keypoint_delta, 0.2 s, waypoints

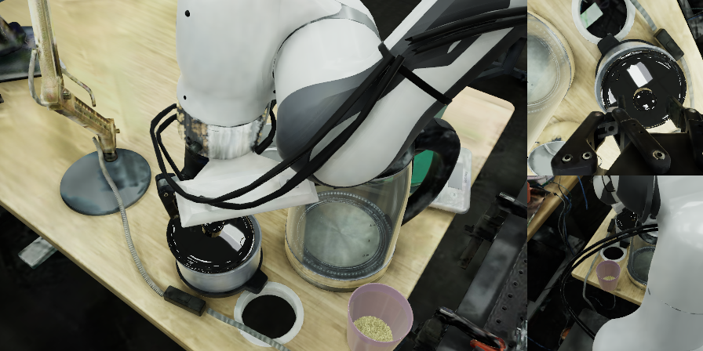R -65 488 372, -12 99 7, -95 -10 -30, 55. Camera 587, 0 74 68, 100 0 0

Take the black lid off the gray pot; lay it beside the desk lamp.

R499507501496500498504501501
